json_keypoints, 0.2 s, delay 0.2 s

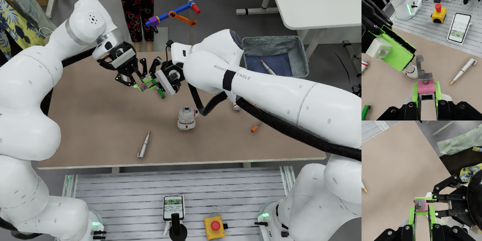R 412 85 297, 4 77 -64, 57 51 64, 21. L 434 119 243, -58 -51 -64, -55 82 -15, 22. Camera -140 -8 1093, 45 -1 -89, -4 -100 -1
{"right": {"points": [408.0, -7.2, 373.2, 400.7, 74.7, 283.4, 424.2, 95.5, 309.9]}, "left": {"points": [503.7, 180.6, 319.5, 422.8, 136.5, 239.8, 445.9, 102.3, 246.2]}}

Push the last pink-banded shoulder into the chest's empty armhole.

{"right": {"points": [405.9, -80.1, 309.6, 361.2, -2.8, 220.7, 420.7, 32.5, 254.9]}, "left": {"points": [494.0, 167.6, 304.8, 422.1, 121.9, 219.6, 434.5, 106.1, 220.0]}}
